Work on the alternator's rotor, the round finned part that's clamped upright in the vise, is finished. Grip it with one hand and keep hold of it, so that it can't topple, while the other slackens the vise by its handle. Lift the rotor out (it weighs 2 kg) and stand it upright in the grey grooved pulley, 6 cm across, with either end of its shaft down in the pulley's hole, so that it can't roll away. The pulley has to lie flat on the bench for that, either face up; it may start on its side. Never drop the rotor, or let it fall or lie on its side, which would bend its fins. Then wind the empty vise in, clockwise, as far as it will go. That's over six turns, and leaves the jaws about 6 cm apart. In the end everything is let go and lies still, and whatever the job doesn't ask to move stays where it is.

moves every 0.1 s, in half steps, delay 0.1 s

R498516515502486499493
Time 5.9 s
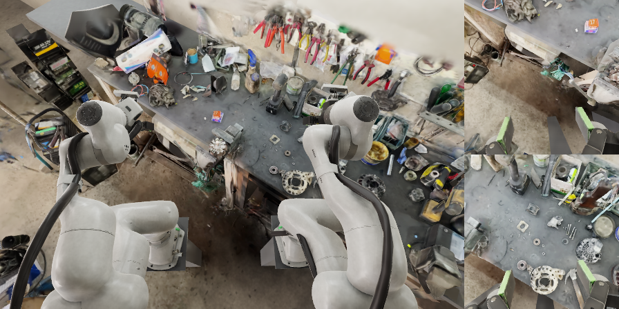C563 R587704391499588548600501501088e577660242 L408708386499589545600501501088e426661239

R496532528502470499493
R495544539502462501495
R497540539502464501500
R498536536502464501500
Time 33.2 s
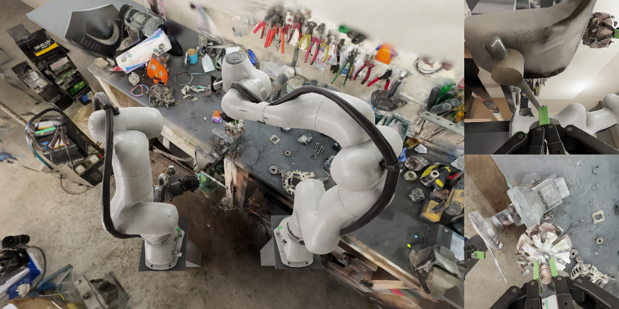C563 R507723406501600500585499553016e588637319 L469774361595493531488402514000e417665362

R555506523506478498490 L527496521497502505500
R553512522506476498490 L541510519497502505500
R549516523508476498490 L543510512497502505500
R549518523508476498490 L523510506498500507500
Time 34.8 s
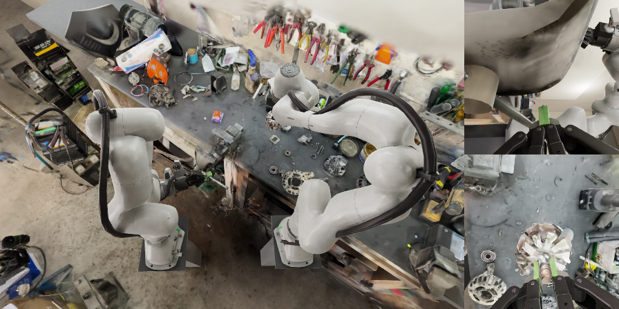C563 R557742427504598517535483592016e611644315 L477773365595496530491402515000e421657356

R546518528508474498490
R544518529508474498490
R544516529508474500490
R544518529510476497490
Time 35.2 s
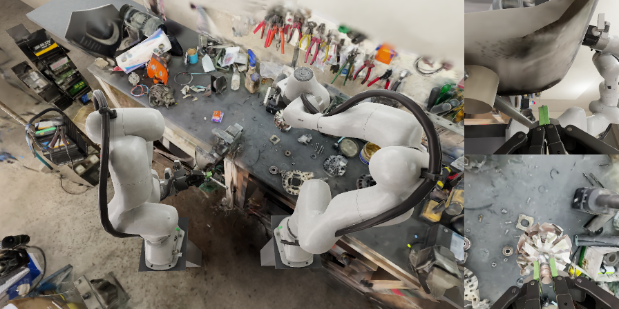C563 R570747432502598521518479596016e616646315 L477773365595496530491402515000e421657356

R544518529510476497490
R543516531510474497490
R543514531508474500490
R539510532506482500490
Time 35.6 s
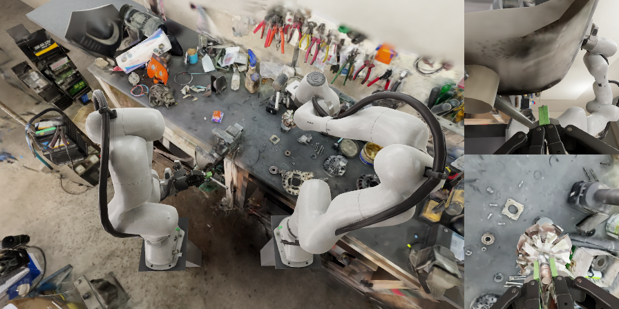C563 R582753436501597525502475597016e620649315 L477773365595496530491402515000e421657356

R531508526506492500490
R518502524506496500490
R501494516504496501490
R500492515
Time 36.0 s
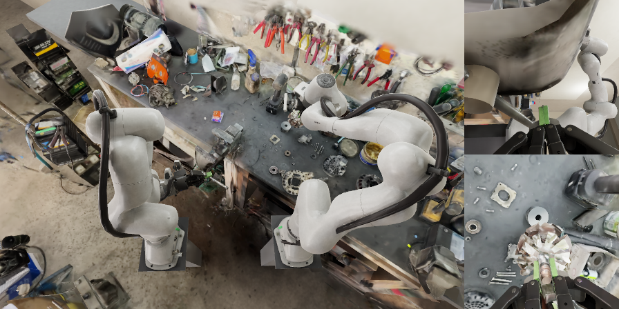C563 R589756440500597526500474597016e624652317 L477773365595496530491402515000e421657356

R501492516
R505494515
R504494513
R498490513506496500490
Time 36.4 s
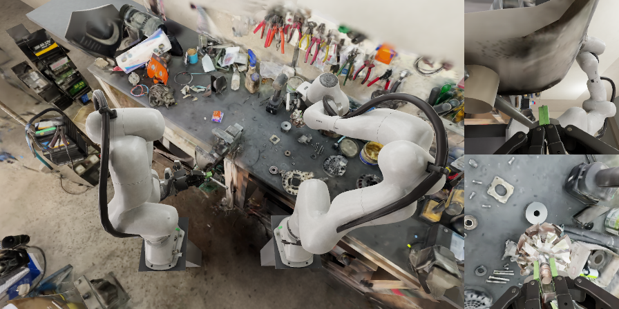C563 R593758441500597525500475597016e625653318 L477773365595496530491402515000e421657356

R496490516506496500490
R498490515
R500490515
R493486512
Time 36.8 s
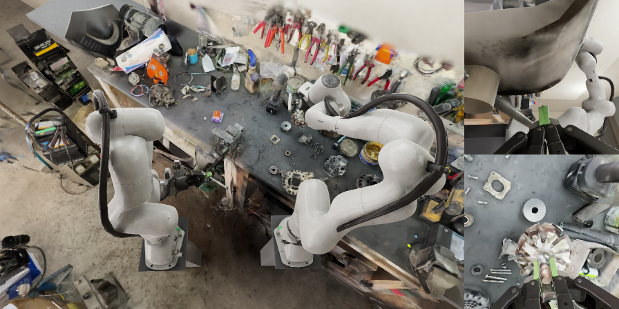C563 R595759442500597526499474597016e625654319 L477773365595496530491402515000e421657356

R488484510
R484484509
R485484507
R488484508
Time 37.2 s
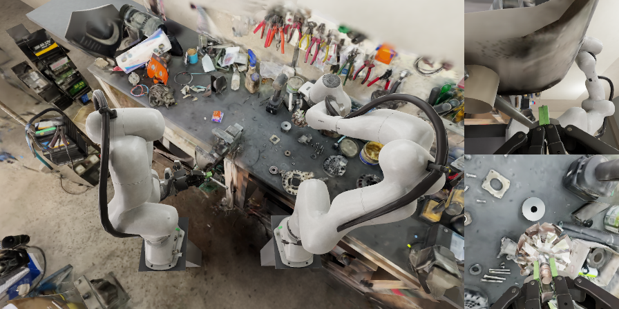C563 R595759442500597526499474597016e625654319 L477773365595496530491402515000e421657356

R488484508
R491488505
R498494499
hold
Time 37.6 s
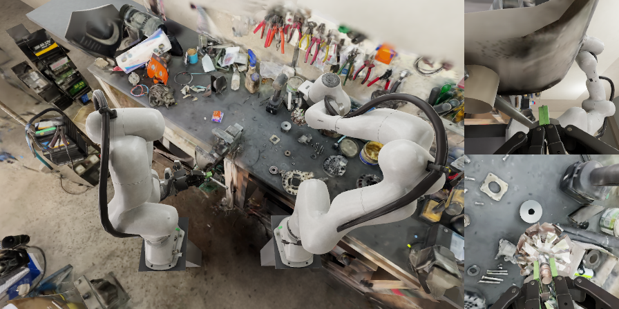C563 R594757443500596528498472596016e625654319 L477773365595496530491402515000e421657356

R496496501
R497498503
hold
hold
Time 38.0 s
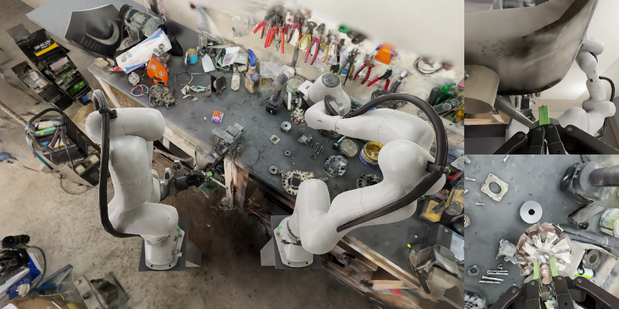C563 R593757443499596528498472596016e625653319 L477773365595496530491402515000e421657356

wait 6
R484504501
R465508500
R452512500
R454514499
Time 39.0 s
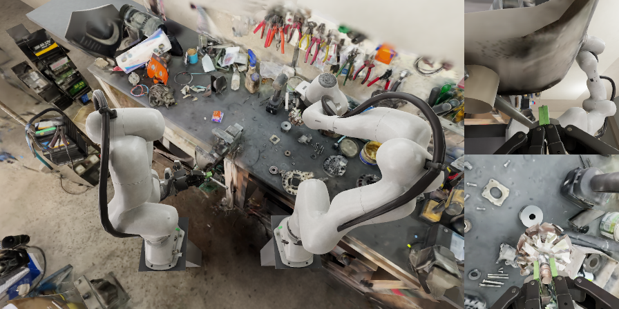C563 R587758443499596528498472596016e623653320 L477773365595496530491402515000e421657356

R481508499
R487512500
R485514498
R477516499501502498490
